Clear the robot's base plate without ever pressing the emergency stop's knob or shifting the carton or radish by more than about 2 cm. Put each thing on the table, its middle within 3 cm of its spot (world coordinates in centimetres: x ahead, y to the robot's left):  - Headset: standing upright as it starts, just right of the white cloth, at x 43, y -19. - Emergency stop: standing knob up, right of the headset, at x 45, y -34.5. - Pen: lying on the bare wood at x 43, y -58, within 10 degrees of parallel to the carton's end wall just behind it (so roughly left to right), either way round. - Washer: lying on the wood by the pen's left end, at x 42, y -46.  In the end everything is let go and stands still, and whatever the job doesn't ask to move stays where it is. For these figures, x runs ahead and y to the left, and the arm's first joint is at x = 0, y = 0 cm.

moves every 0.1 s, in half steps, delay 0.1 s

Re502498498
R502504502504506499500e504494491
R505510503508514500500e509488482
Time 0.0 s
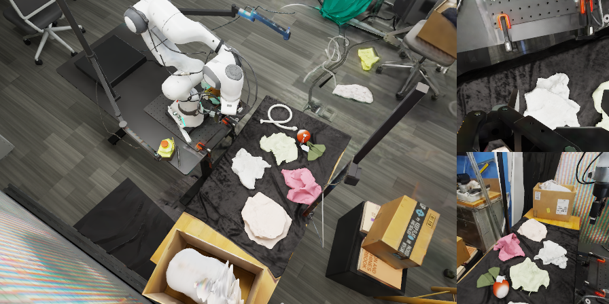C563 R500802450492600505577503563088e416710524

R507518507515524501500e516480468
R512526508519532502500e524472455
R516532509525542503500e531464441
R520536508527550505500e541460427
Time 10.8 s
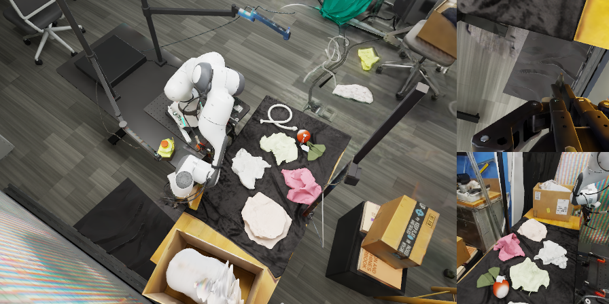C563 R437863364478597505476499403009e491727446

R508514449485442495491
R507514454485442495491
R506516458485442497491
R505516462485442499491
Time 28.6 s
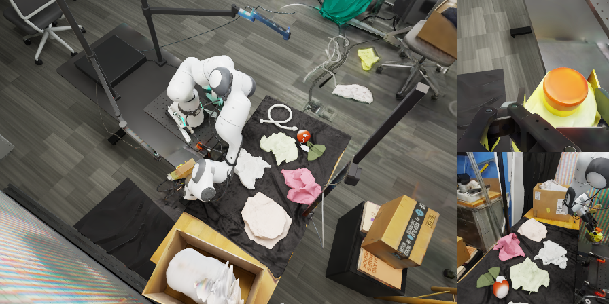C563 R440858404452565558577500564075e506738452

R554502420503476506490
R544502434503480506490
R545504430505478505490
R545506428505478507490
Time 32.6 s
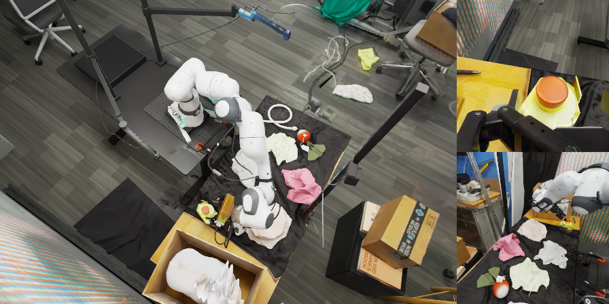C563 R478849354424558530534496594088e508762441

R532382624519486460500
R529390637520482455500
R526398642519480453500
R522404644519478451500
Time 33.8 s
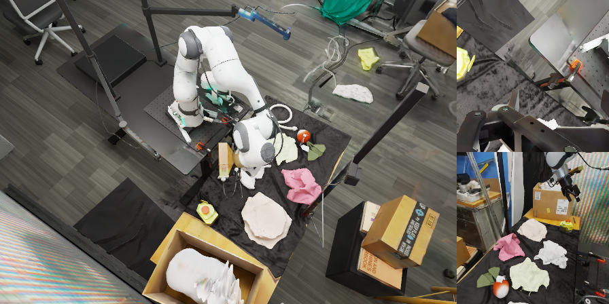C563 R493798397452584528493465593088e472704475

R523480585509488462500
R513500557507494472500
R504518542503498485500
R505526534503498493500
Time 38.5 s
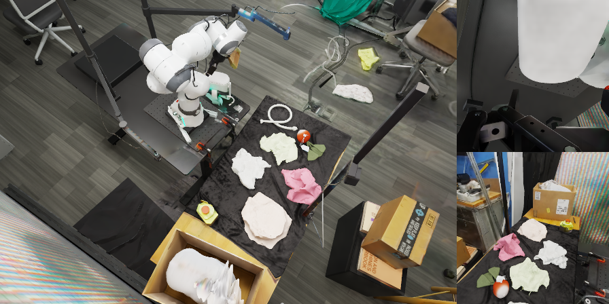C563 R471815539449586501482490402088e442709450

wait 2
R525508501484504503500
R550518505471506506500
R564528506461508508500
R573536506455508509500
R558546505461504508500
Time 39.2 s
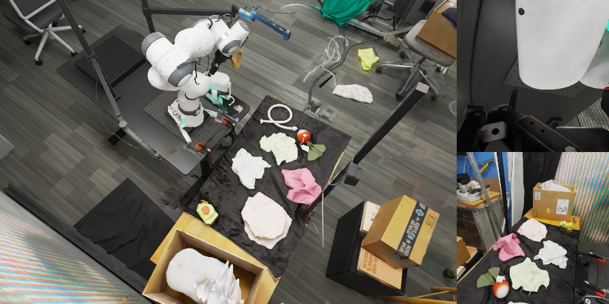C563 R475817538448585496480483404088e445706456

R541554502469502506500
R526544497478500504500
R516528489486500503500
R511512486492500502500
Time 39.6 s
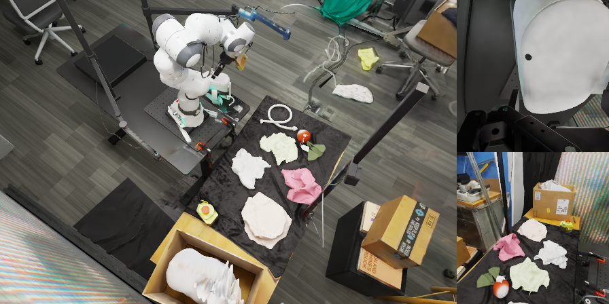C563 R479824537445582486478469407088e452700472

R509500484
R509500482500498500500
R506502480
R506504480504498497500
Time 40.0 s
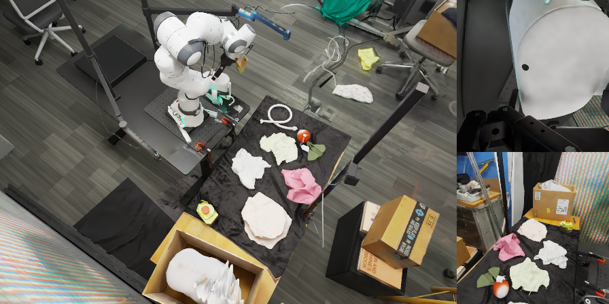C563 R479825537444582486478469407088e453700473

R505506483504498497500
R505508485507498497500
R505510485507498495500
R505512485507496495500
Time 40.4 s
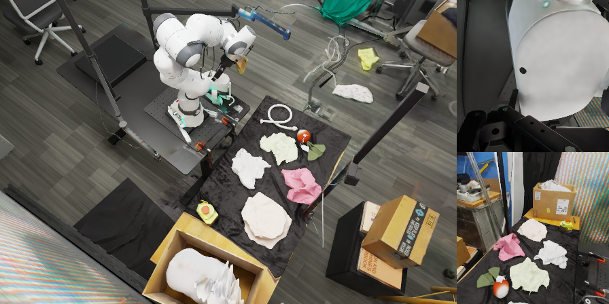C563 R479826536445583489478472407088e452700471

R503512485507496495500
R504512489513498493500
R504512491517498493500
R505512495523498493500
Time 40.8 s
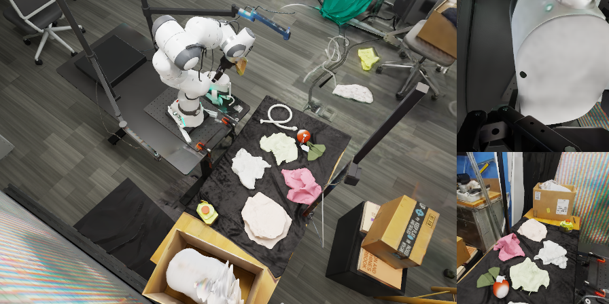C563 R479827536446584493478477405088e451701468

R506510497527498493500
R503506495519498494500
R503502493511498494500
R503500493505498495500
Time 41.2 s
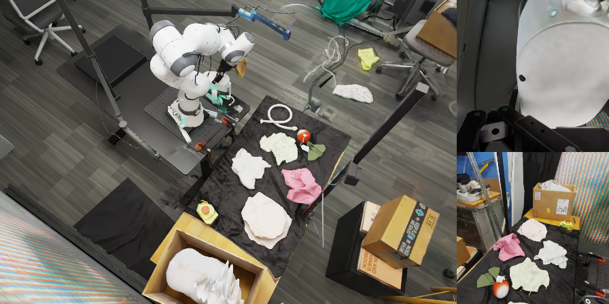C563 R480829536448585503477489403088e449703463

R505502493
R507502493
R506504491
R505502493500498498477
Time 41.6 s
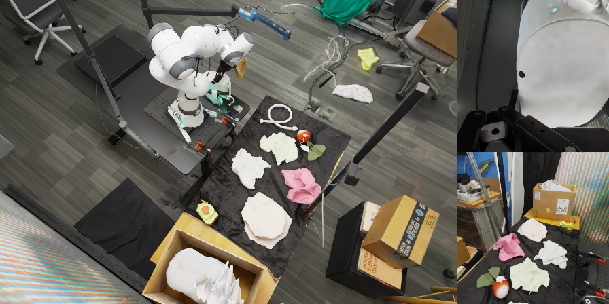C563 R480829536449586503477490403088e448704461

R503502495500500498477
R501500496500500500479
R502500498498500500479
R502488498498500500479
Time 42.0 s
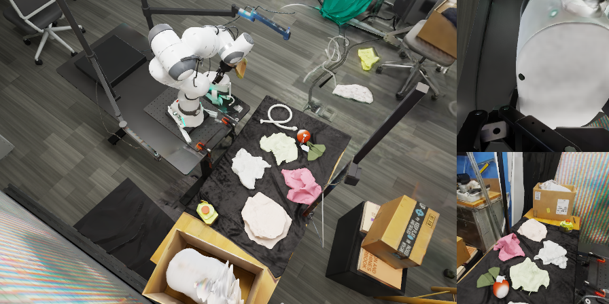C563 R480829536449586504478491403086e447704460

R502476498
R505456503
R507438507
R511416516
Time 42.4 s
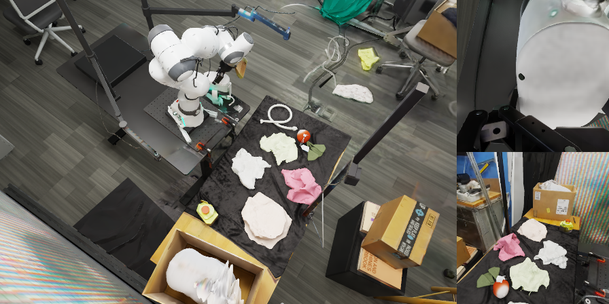C563 R480827536449586503479491403086e447705459

R519402523
R516416521
R509438517
R500458512
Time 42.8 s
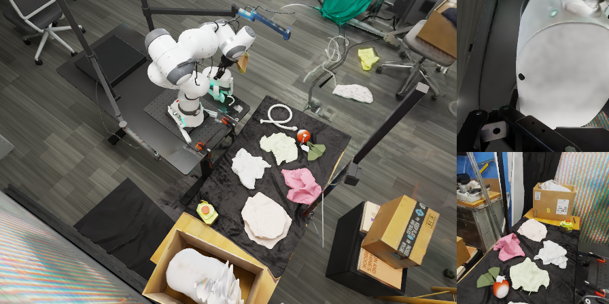C563 R483819537451587504478492403086e445706456

R496468509
R496472509
R496472509
R496474511
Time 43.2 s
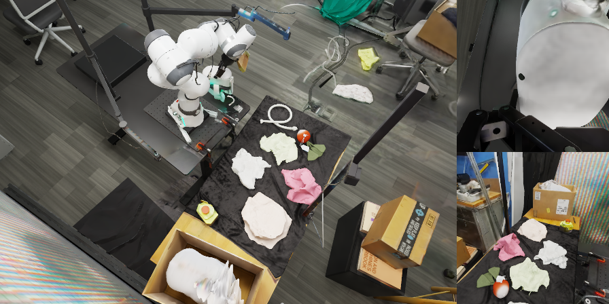C563 R483817537450587503478490403086e445706456

R498480511
R498490509
R499496504
hold
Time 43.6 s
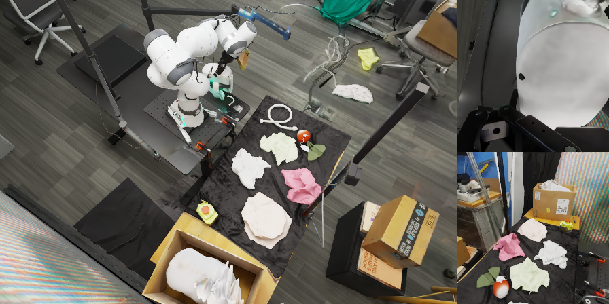C563 R483815538449586503477490403086e444706456

R498504500
R498504502
hold
hold
R502504500
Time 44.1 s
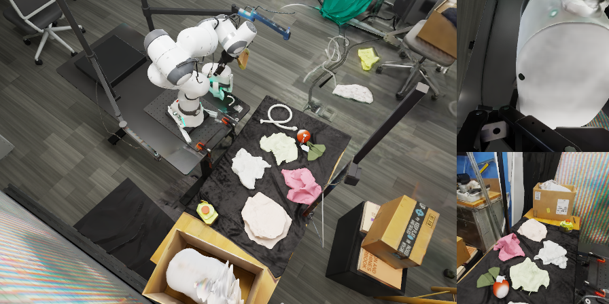C563 R482814539449586503478490403086e445706456

R502504500
R502504500
hold
hold
hold
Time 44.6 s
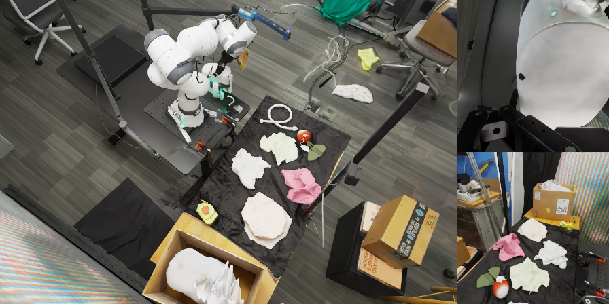C563 R482815538449586502478489403086e445706456

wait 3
R532498496502506498490
R562498492502514498490
R587496485502520498490
R580498482499518496490
R585498477497518496490
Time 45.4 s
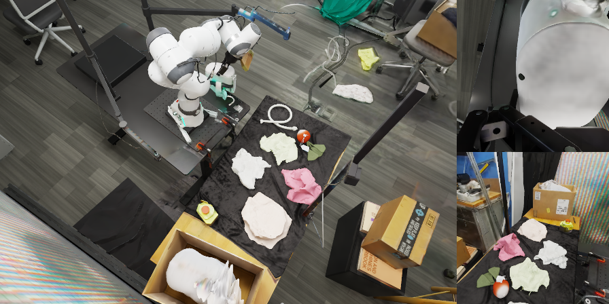C563 R489814539449586508470491405086e446705457

R591500474497518496490
R599500473497520496490
R583500476498514498490
R584500473498516498490
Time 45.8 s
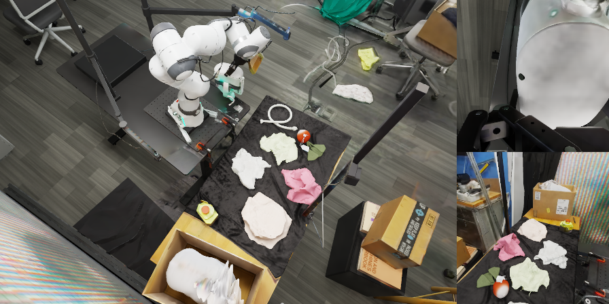C563 R501813537451586513460491409086e449704461

R586500473498518498490
R594498471498522498490
R597496463498526498490
R597496453498528498490
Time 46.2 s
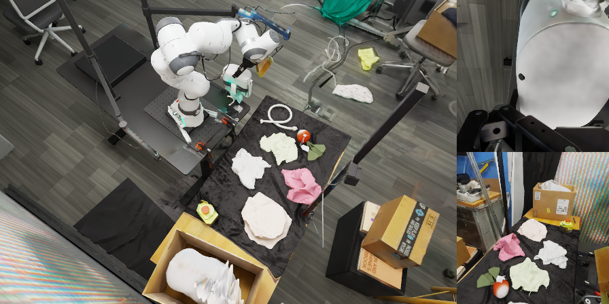C563 R513813533454587518449491414086e452702466

R583498453500526500490
R572498443500528498490
R567498434500532498490
R554498441500528498490
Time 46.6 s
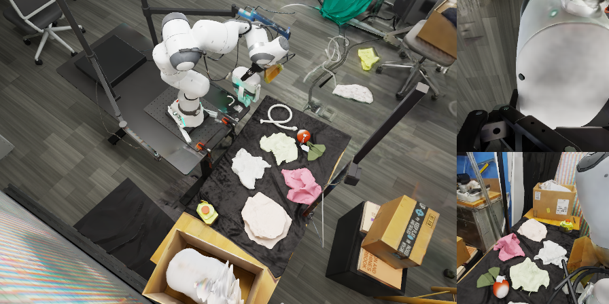C563 R525813527457587524437490423086e455701470

R542498431500532498490
R534498424498536498490
R526498426498534498490
R523496418498536498490
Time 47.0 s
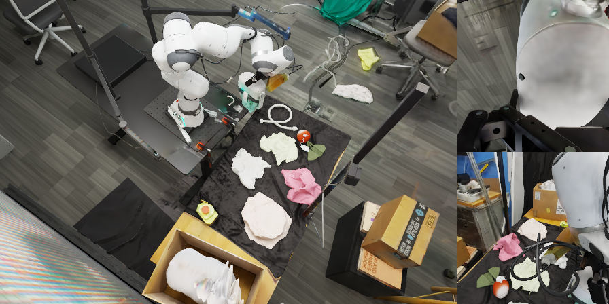C563 R532813516462587531425490435086e454701470

R518494413500538498490
R514492416499536496490
R511492410499538496490
R506490407499538496490
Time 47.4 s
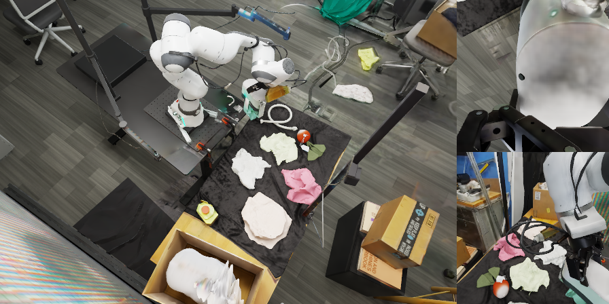C563 R536814502469588537413490452086e450701468

R504492416499536496490
R498492415500536498490
R495494413498538498490
R493494422498534498490
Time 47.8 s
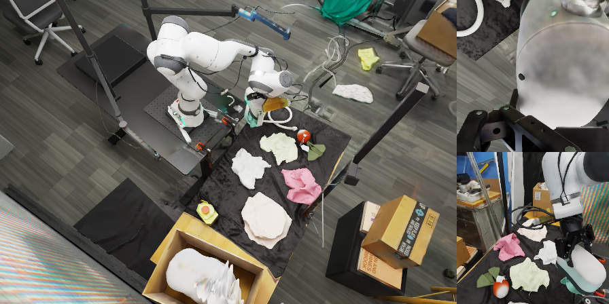C563 R537813489477588542405489470086e446702466

R490496418497536496490
R485496415497538496490
R483496424496534499490
R477496423496536499490
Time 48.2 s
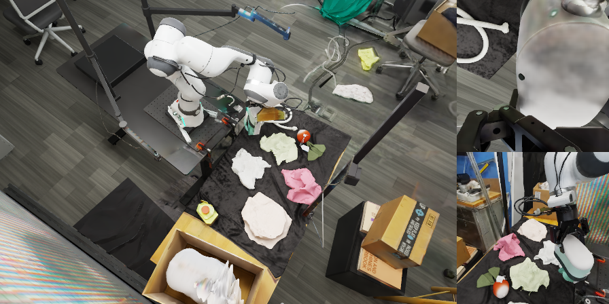C563 R537813478483588544402489486086e442702465

R474498421496538499490
R474498430495534497490
R469500427495536497490
R463500426495538497490
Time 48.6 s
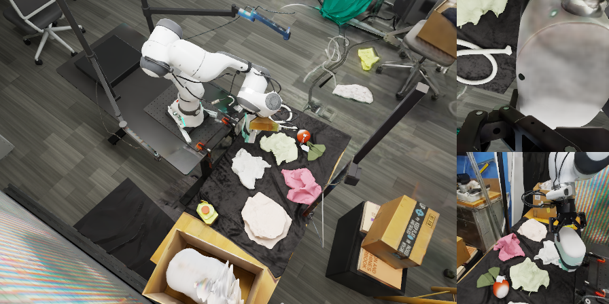C563 R535813464492589545401487506086e436703464

R465500434495536497490
R460500430495536495490
R458500429493538495490
R461500436493534495490
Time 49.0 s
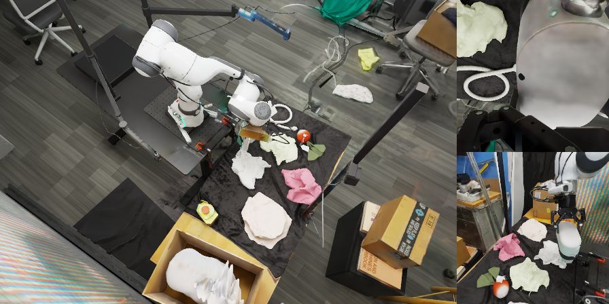C563 R530814453499590544404487523086e431704465

R458498433493536495490
R458498431495538495490
R461498436495536495490
R460500432495536495490
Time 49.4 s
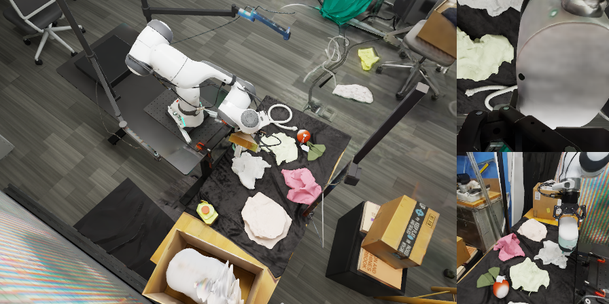C563 R524814440508591541411488543086e424705467

R460500428495538495490
R463500434497536494490
R460500430497536494490
R459498426499538494490
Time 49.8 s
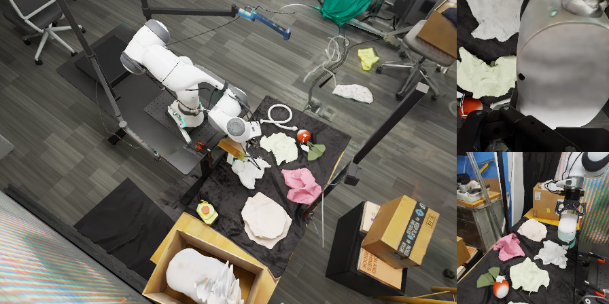C563 R519815429516591538420489560086e420706469

R464498432497536494490
R463494428499536494490
R464492421501538494490
R469490427501536494490
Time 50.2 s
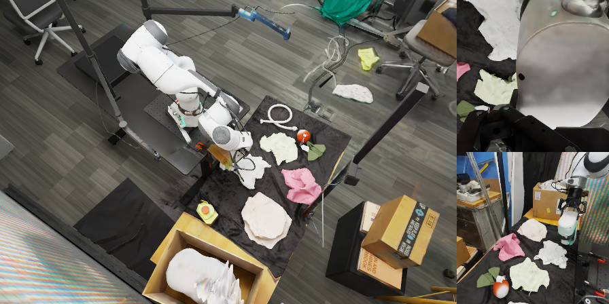C563 R513816418524591535433490573086e418707470

R469490423503538493490
R468490419503538493490
R471492424503536493490
R468494419505536495490
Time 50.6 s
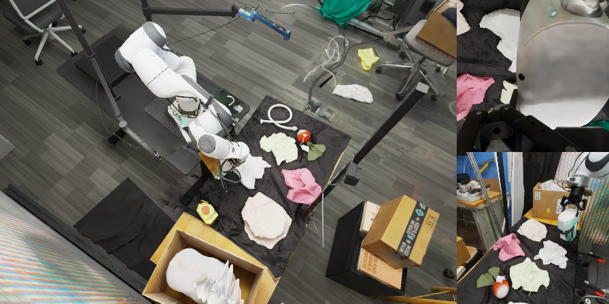C563 R508816408533589532446490583086e416707470

R467496415505538495490
R471496424506534497490
R475510423504532497490
R477520425504530497490
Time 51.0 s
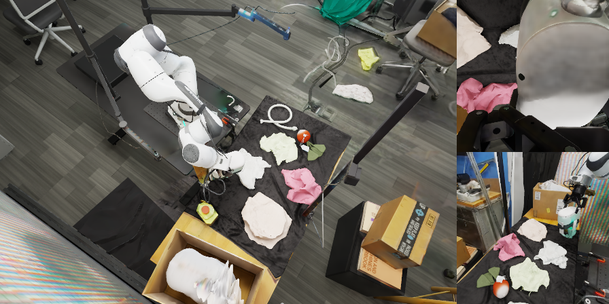C563 R502816396542586528463488592086e416708467

R483542434502526500490
R487552445502522500490
R495542464500514502490
R501540475498508502490
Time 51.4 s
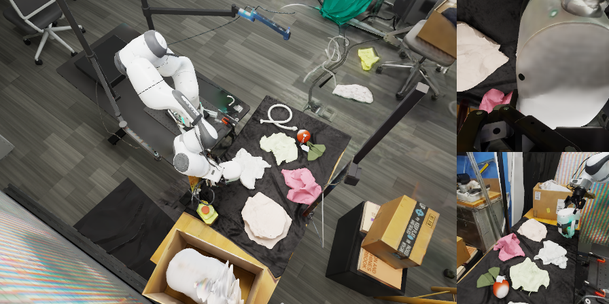C563 R498824388546585525475486596086e417710463

R504532479498506502490
R504528481
R505524485
R506520487
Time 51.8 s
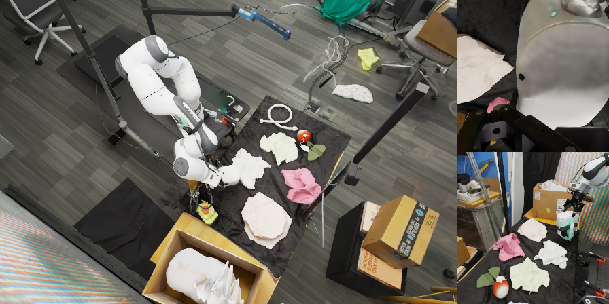C563 R498829387546585524477485596086e418711459

R506516489
R506512491
R506510491
R506510491
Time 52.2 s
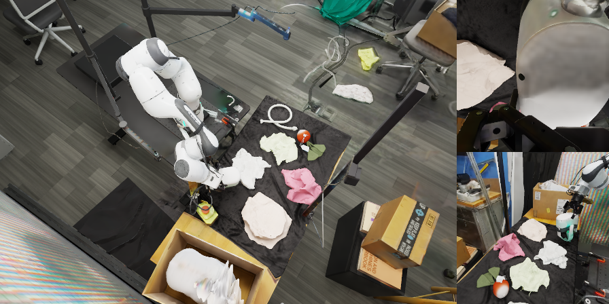C563 R498832386546586524478484596086e419711457

R507512493
R507512493495498497490
R507508493495498497490
R507504495495498497490
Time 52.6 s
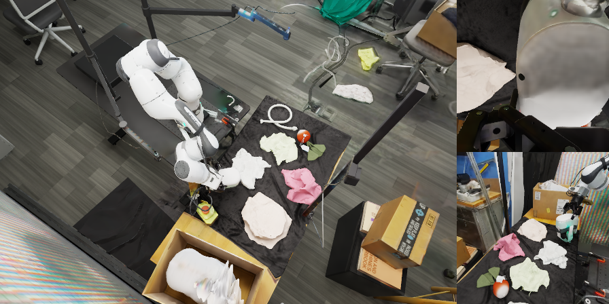C563 R498834386546585524479484597086e419712456

R507502495494496499490
R507500495494496499490
R505500495494496499514
R505500495494496499500
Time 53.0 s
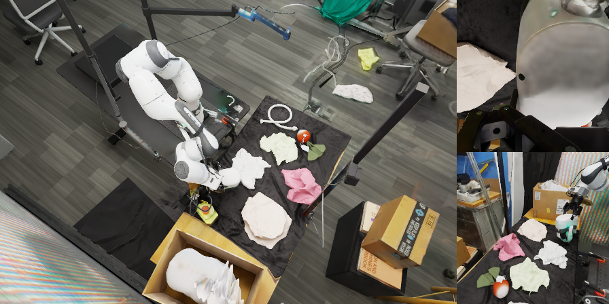C563 R498834385546585524479485597086e418713456

R506500497
R504500499
hold
hold
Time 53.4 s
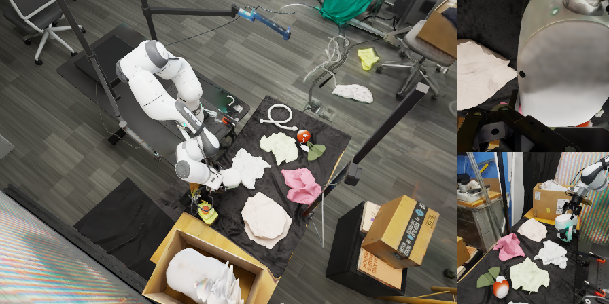C563 R499834385546586523478487597088e418713455

R496502503
R496502503
R496502503
R496502503
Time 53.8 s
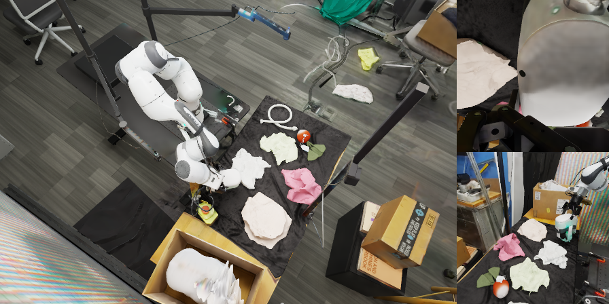C563 R499834385547585522477487597088e417713455

R496502503
R496502503
hold
hold
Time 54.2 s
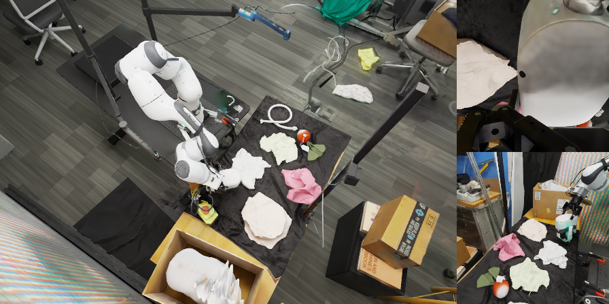C563 R499834385547585523478487597088e417713456

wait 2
R498496498489500498500
R500492498479500496500
R498488500470500494500
R497488505466498494500
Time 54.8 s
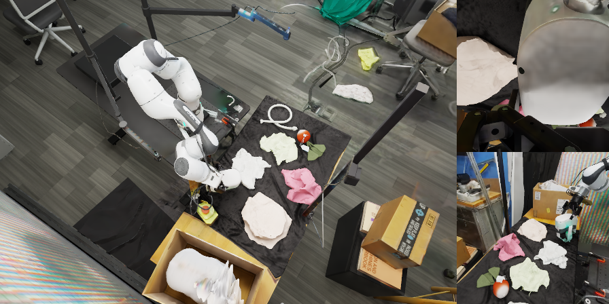C563 R499833384549586517479493597088e416713458

R494490509466498494500
R494490511469496496500
R493494516477496496500
R494496520487496498500
